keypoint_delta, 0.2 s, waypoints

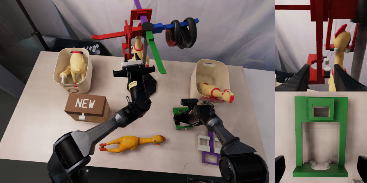R 275 831 242, 0 99 12, 100 0 4, 99. L -13 536 421, -17 3 98, 99 2 17, 35. Camera 902, 2 90 44, 100 -2 0

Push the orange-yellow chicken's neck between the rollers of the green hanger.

R499525501496500503505500501 L492502457536499496525496510
